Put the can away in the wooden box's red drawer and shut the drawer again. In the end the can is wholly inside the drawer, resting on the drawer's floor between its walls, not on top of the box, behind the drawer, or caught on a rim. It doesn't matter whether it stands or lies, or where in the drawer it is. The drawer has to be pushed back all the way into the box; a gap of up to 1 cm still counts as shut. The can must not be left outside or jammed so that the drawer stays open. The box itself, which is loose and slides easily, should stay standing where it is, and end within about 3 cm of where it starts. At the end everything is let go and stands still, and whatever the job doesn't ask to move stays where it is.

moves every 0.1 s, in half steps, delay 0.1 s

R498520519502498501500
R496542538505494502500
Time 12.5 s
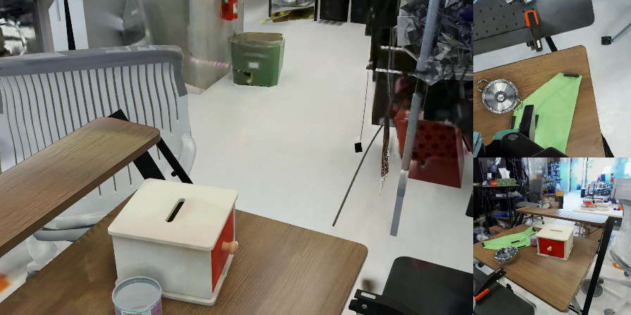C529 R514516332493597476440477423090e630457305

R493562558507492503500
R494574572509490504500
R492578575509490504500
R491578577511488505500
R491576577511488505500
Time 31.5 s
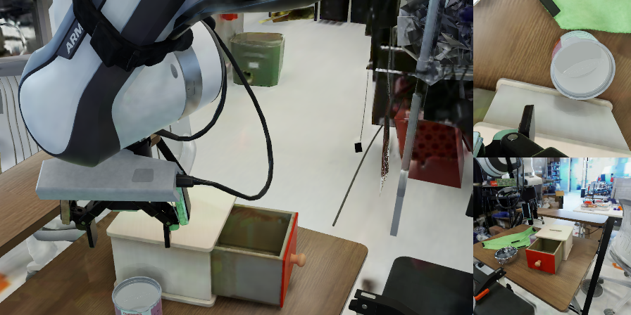C529 R465613390500600508400500499090e541483322

R503560499
R499570506
R496568509
R491562509505498502500
R491546511505498502500
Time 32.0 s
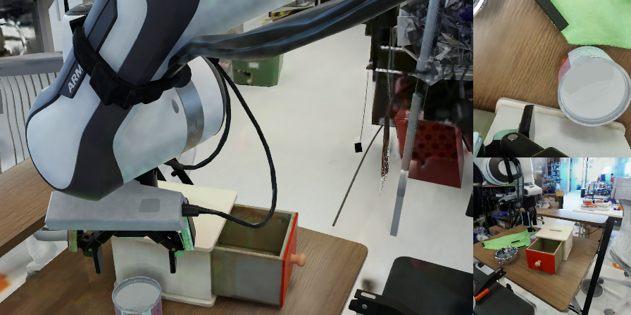C529 R466624389501600506400501499090e538487324

R491538511505498502500
R489532510
R490530508
R490528508
R491528509
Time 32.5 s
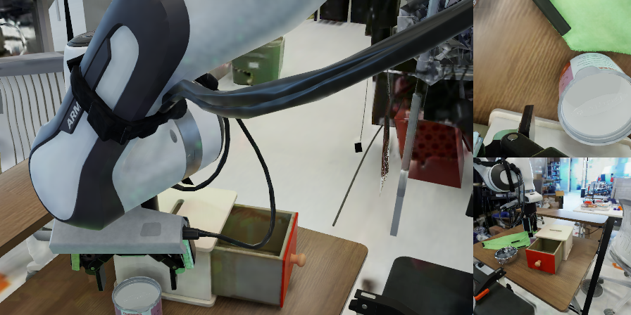C529 R466629389502600507400502499090e535491324

R491526509
R491526509
R491524509
R491518509
R491512509
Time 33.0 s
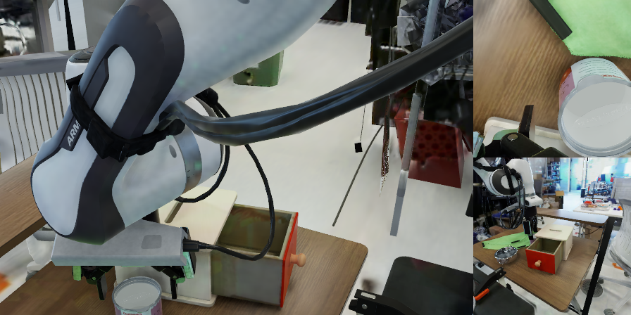C529 R466633389502600507400502499090e534494325

R491508509
R491504509
R494504508
R498504505
hold
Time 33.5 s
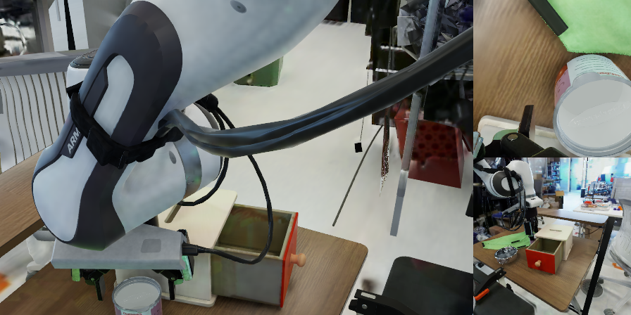C529 R465634390500600508400500498090e534494325

hold
hold
hold
hold
R501498498500500500460
R501498498500500500460
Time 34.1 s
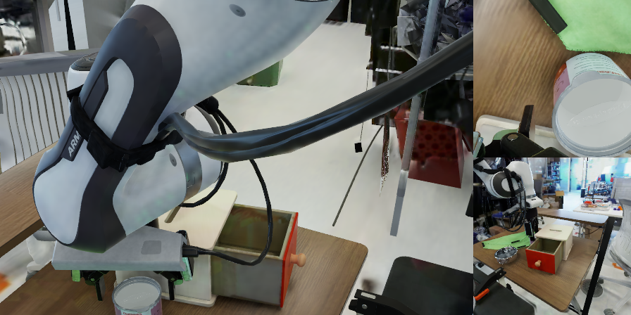C529 R465634390500600508400500498089e533495325

R501498498500500500460
R501498498500500500460
R501498498500500500460
R501500498500500500460
R501500498500500500460
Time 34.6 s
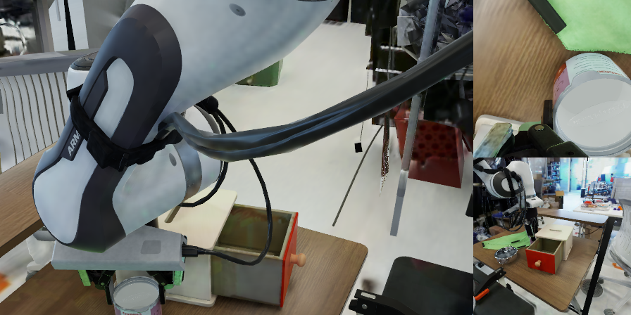C529 R465634390500600508400500498066e534494325

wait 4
R506474501
R513450501
R517408501500496500490
R525370498498490499490
R529346489497476497490
R531336481497464497490
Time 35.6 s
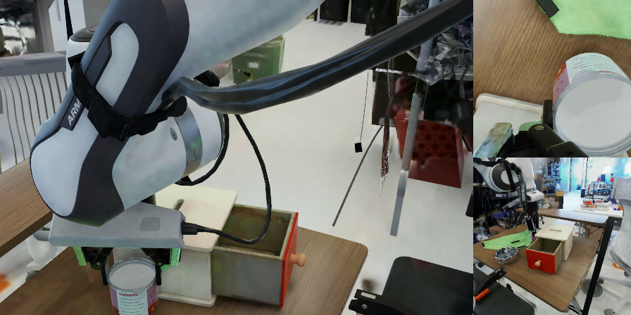C529 R463622392497599510400498494066e538488325

R541352482498456495490
R552374487498452495490
R575416504497450492490
R595450519499448493490
R608480534499450493490
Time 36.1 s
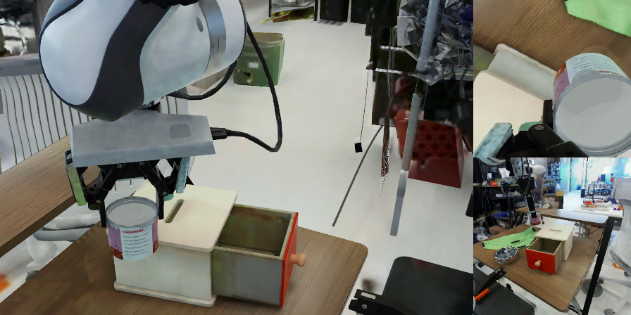C529 R467602393495599509405498468066e549475325

R611498542498452495490
R592502535500462496490
R584502532501462498490
R581502530501460498490
R569500523500466500490
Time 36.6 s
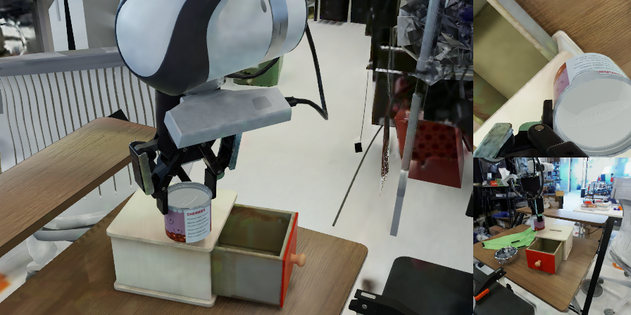C529 R483602401495600507417500444066e556470330

R575500528500466500490
R573498529500466500490
R569498527500466500490
R550496516500476500490
R543494511500480500490
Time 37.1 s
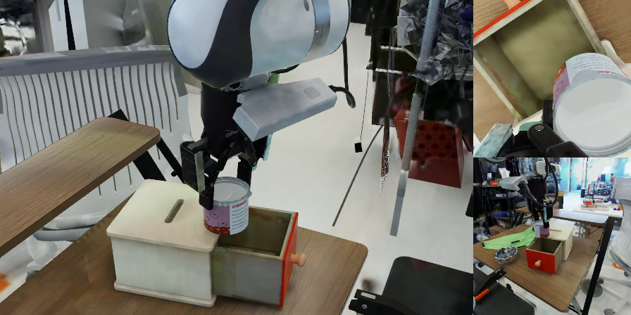C529 R495604408495600505430500429066e561468335

R534494507500480500490
R532496506502482501490
R532496506502484501490
R531496505500486500490
R529494504499488502490
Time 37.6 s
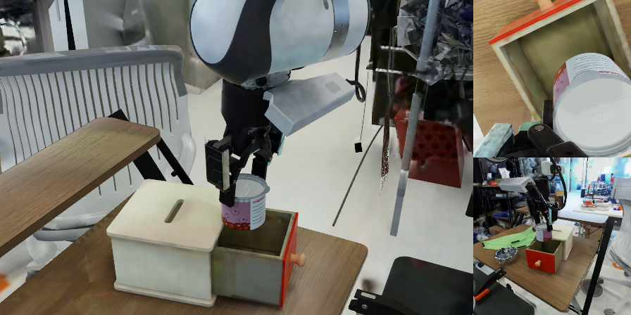C529 R501605412494600505439501421066e563467337

R524494505499490502490
R524494505499490502490
R522494501499492502490
R516494499499494502490
R511492494
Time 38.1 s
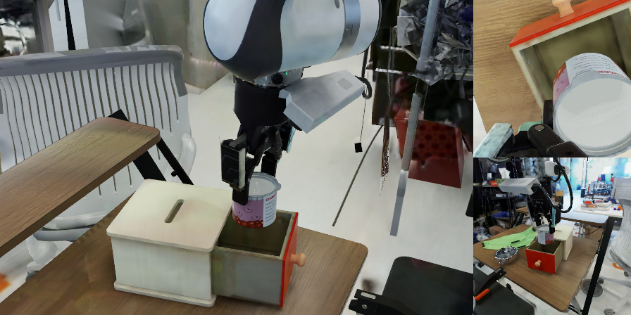C529 R505605414494600505443500418066e564467339

R508492493
R506492492
R505492494
R505492494
R505492494
R504494495
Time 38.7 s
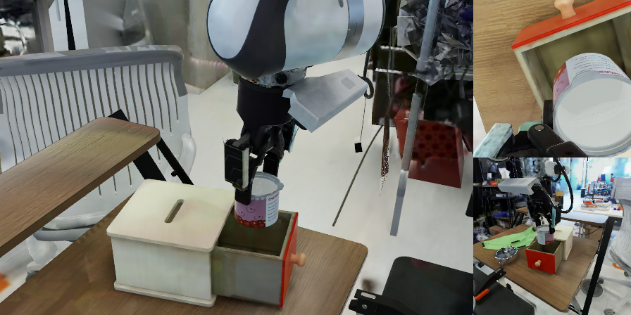C529 R505605413494600504444500417066e565466339

R503496497
hold
hold
hold
hold
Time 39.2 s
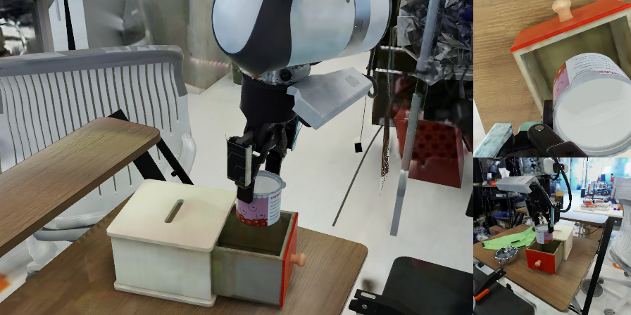C529 R505604413493600504444499417066e566466339

hold
hold
R498502504
R498502504
R498502504
R498502504
hold
R498502504
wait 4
R497520501
R494536499
R494556499
R492570498
R494578499
R493574501
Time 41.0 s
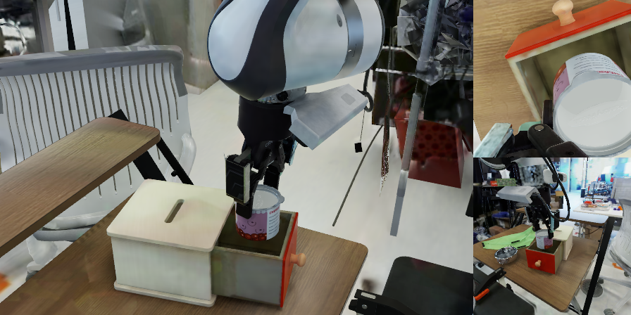C529 R505613412494600505444501417066e562469341

R494566504
R494542504
R493532506
R492526503
R493522501
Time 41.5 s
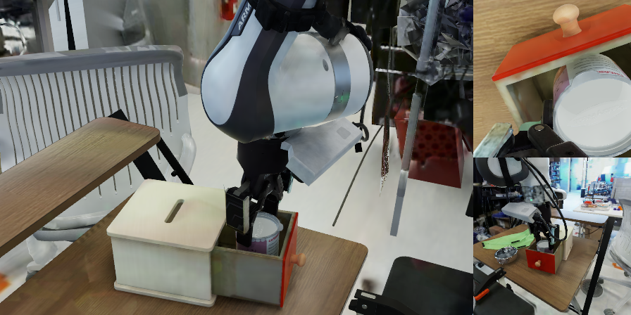C529 R505622412495600505444501417066e556475344

R493522501
R495520502
R495520502
R495520502
R496518500
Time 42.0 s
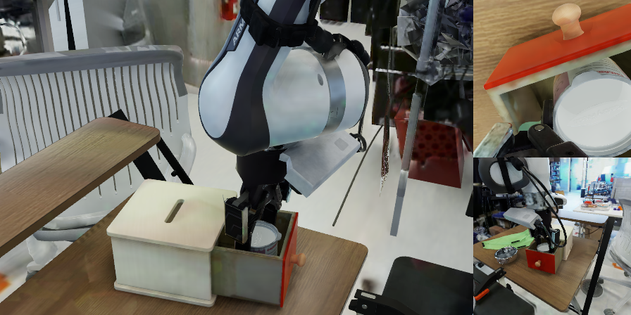C529 R505626412495600505444501417066e555477346

R496512500
R496506500
R496500500
R496498500
R497498501
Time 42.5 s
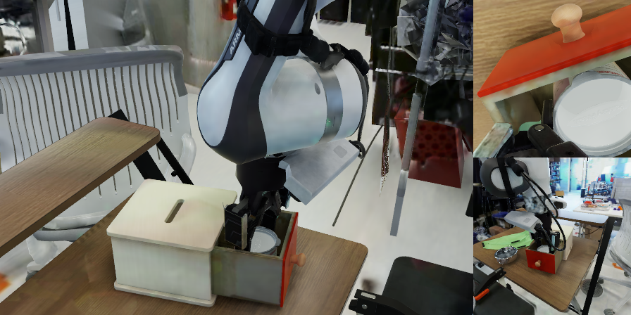C529 R505628412494600505444501417066e554478347

hold
hold
hold
hold
hold
